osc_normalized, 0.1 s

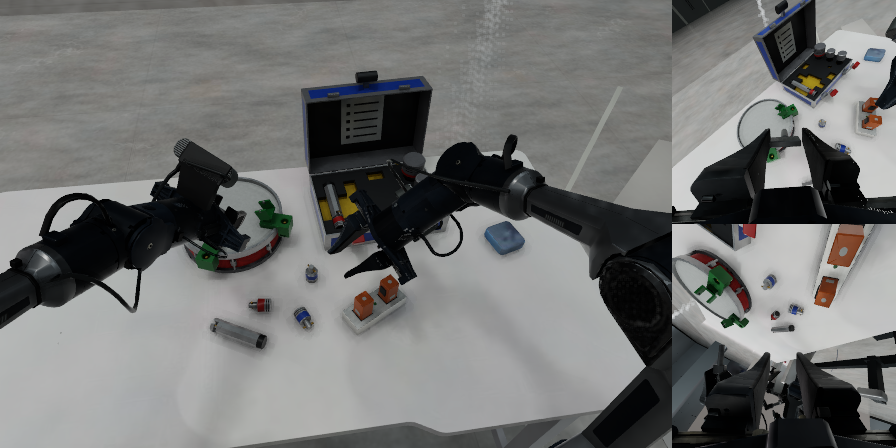R 293 -54 170, -1 68 -74, -82 -42 -38, 31. L 360 118 222, 70 -35 -62, -57 -79 -21, 40. Camera -107 13 723, 65 -8 -76, -10 -99 2

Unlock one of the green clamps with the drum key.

[0.000, 0.000, 0.000, 0.000, 0.000, 0.000, 0.37, 0.039, 0.048, -0.002, 0.006, 0.091, 0.066, 1.00]
